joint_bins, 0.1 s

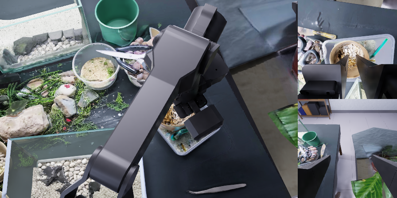R joints 1 70 73 -43 1 1, 355 -307 281, 77 0 -64, -1 -100 0, 86. L joints -48 138 133 -75 0 32, 339 -67 94, 12 -14 -98, -98 -18 -10, 15. Camera 90 96 718, 40 -15 -91, -35 -94 0

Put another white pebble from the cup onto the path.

128 128 128 128 128 128 255 128 129 130 127 127 128 45
